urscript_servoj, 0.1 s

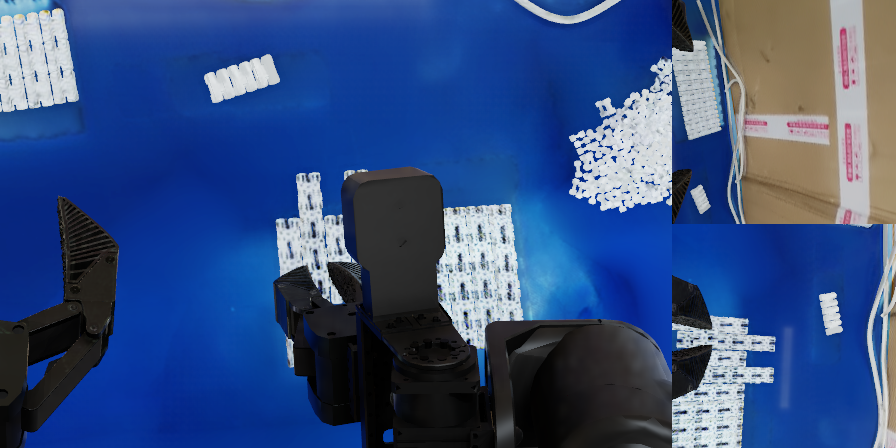R joints 4 -18 60 -106 -62 24 -72, 206 11 38, 41 0 -91, 1 -100 1, 16. L joints 58 9 5 -144 5 27 -5, 274 226 200, 81 -13 -58, -16 -99 -1, 95. Camera 158 180 847, 10 -22 -97, -14 -97 21
servoj([0.0707, -0.3171, 1.0440, -1.8459, -1.0791, 0.4147, -1.2612]) # right
rq_move(213) # right
servoj([1.0117, 0.1565, 0.0925, -2.5200, 0.0941, 0.4643, -0.0857]) # left
rq_move(0) # left

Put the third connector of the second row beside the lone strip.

servoj([-0.0572, -0.2539, 1.0249, -1.7608, -1.1349, 0.5230, -1.2192]) # right
rq_move(231) # right
